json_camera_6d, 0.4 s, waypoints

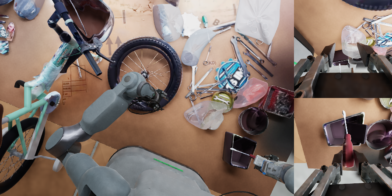R 531 292 1010, 5 5 100, 33 -94 2, 23. L 90 33 1047, 47 28 84, 46 -89 4, 46. Camera 1304, 0 -5 -100
{"right": {"position": [0.531, 0.292, 1.010], "rotation": [-0.942, -0.330, 0.066, 0.333, -0.943, 0.024], "gripper": 0.023}, "left": {"position": [0.090, 0.033, 1.047], "rotation": [-0.752, -0.369, 0.546, 0.462, -0.886, 0.037], "gripper": 0.046}}

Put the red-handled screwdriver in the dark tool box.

{"right": {"position": [0.559, 0.319, 1.002], "rotation": [-0.941, -0.298, 0.159, 0.310, -0.949, 0.059], "gripper": 0.000}, "left": {"position": [0.090, 0.033, 1.047], "rotation": [-0.751, -0.370, 0.547, 0.462, -0.886, 0.036], "gripper": 0.046}}
